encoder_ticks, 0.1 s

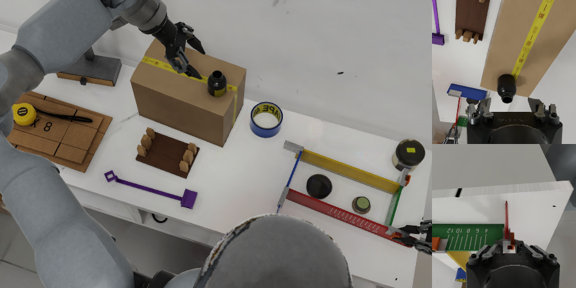R joints 0 26 -79 75 -137 -20 50, 419 -275 57, 4 71 -71, -100 6 0, 21. L joints -30 -29 78 -70 135 -15 -67, 581 298 278, 14 -51 -85, 97 25 1, 70. Camera -80 18 1300, 42 15 -90, 34 -94 0
2049,2349,1153,2896,490,1823,2622,21,1708,1722,2939,1256,3588,1878,1282,70

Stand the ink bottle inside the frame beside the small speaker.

2049,2349,1153,2896,490,1823,2622,0,1743,1701,2942,1258,3572,1878,1318,70
